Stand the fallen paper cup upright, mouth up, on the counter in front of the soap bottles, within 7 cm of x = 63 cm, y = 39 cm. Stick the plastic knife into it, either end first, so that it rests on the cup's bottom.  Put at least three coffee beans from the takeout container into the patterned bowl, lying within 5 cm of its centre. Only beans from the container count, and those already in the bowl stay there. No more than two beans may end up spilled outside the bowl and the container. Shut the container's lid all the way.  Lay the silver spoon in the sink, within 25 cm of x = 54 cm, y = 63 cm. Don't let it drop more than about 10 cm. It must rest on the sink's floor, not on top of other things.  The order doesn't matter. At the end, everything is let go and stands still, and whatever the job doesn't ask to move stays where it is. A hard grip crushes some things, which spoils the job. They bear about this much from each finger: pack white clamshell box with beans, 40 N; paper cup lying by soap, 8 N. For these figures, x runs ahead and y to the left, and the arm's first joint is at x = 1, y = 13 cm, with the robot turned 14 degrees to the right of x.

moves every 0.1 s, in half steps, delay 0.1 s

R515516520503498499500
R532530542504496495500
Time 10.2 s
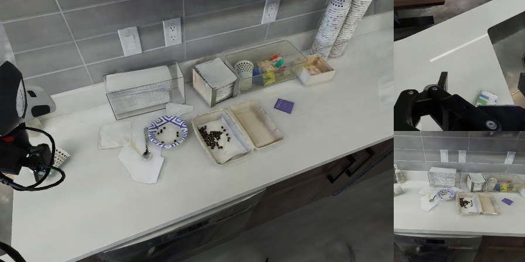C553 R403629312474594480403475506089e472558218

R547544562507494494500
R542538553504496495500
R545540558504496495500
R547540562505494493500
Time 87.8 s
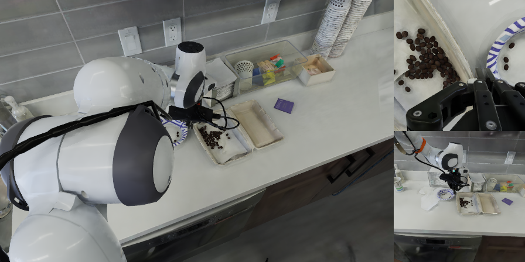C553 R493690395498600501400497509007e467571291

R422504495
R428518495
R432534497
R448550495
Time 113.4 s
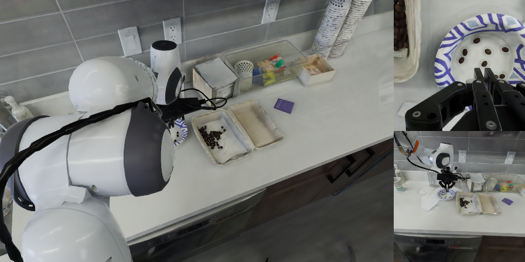C553 R475694398497600498410496458009e467573294

R492542503504500495491
R494538504504500495491
R494534504504500495491
R494532504504502495491
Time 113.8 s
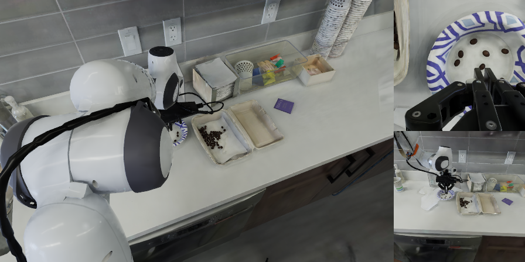C553 R474698398497600497410496458009e466574295

R496530505504502495491
R496530505504500495491
R496532505
R498528506
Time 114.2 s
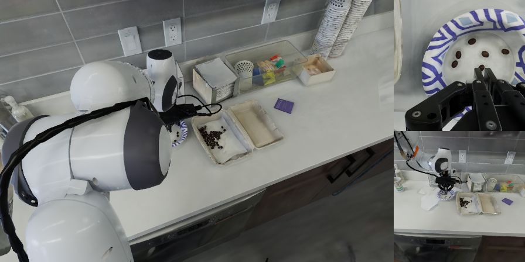C553 R473701398497600497409497458009e465575296

R498522504
R500518504
R500514504505500498514
R500512504505500498512
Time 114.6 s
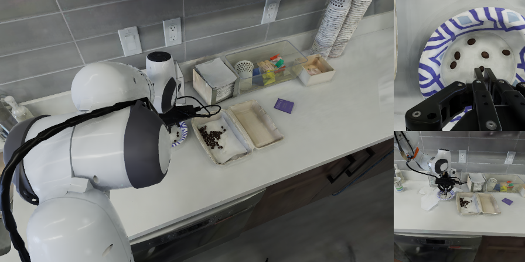C553 R472702398498600497410497458009e465576297

R500512504505500498512
R501512503
R500510500
R502504501
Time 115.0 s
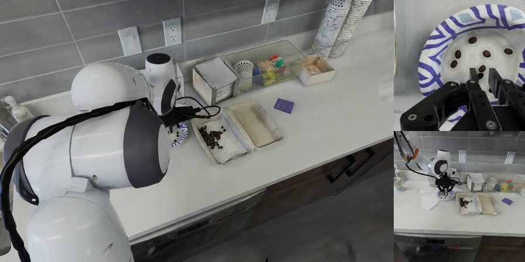C553 R472703399498600499410498457021e465576297

hold
R504498500
R504498500
hold
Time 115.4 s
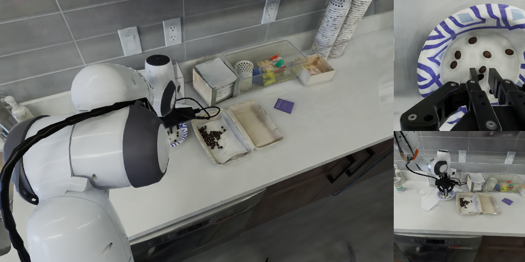C553 R472704399498600500410499457021e464576297

hold
hold
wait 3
R514456497
R528412497
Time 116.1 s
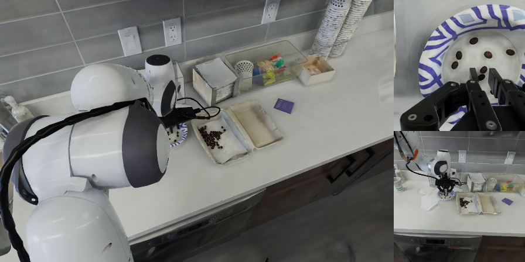C553 R473704399499600500409499458021e465576297

R553386492498506504500
R574374486499508508500
R590402482498516514507
R596436480498520519507
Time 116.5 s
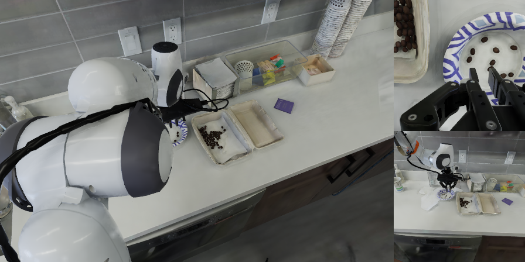C553 R480691399498600501408499462022e467572293

R586466483499522523505
R581486485498522525513
R578492490500522526513
R579492495500522526513
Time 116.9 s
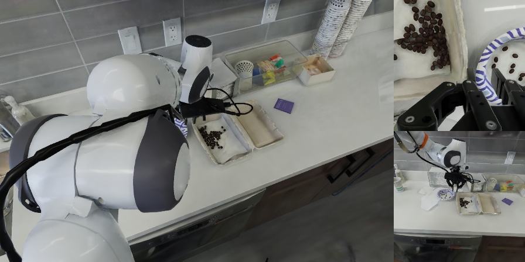C553 R496685397489599503404490475033e473570290

R583492499502522527511
R586494502502522527507
R585498504502522527505
R587500505502522525507
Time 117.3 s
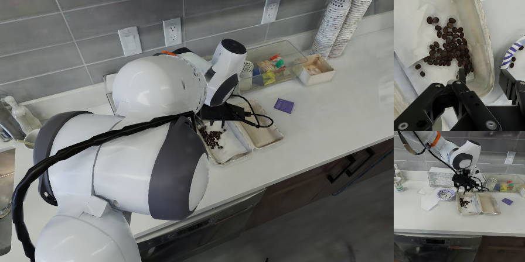C553 R509684394479598507403480489048e479571290

R588500507502522525507
R587500509502522525505
R587498509503522528506
R589498510503522528506
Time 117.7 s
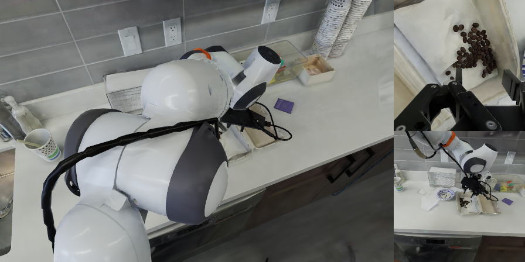C553 R524684393470595511405470503056e485573291

R589498510504522526505
R591500511504522526507
R590500513504522526507
R590498513504522526505
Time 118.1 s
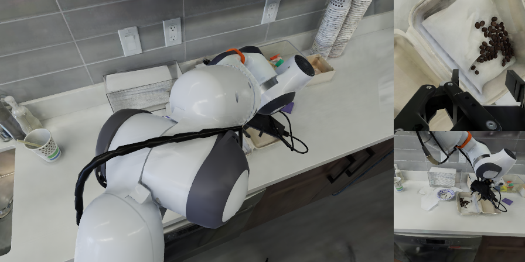C553 R538684392462591518410460516066e493577293

R594498514504522526507
R594498514503524528507
R594498514503524528507
R597498513503526528506
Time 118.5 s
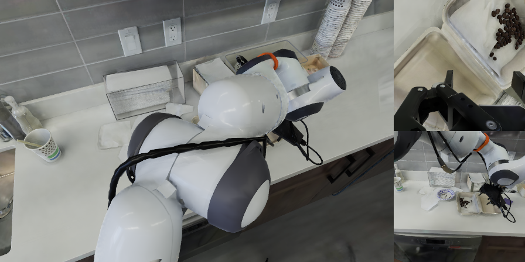C553 R552684391456586525418450527076e502583295

R597498513504526526506
R590498515504524526505
R565498515504518521500
R556498517505514519507
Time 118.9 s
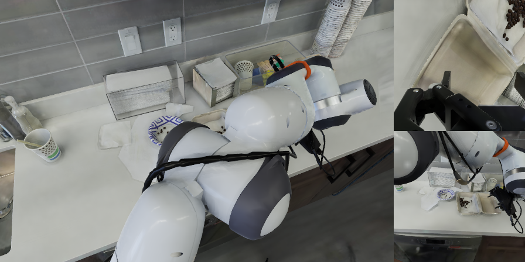C553 R566684390451581532428442537082e511590295

R545496517504512517507
R540494517504510517505
R537492516504510515500
R533492514504508515500
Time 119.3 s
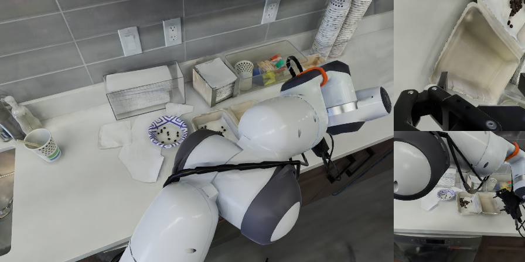C553 R573684390450578536434438542089e516596295

R528494512505506513500
R523494512505506513500
R519494511505506513500
R519492511503504512500
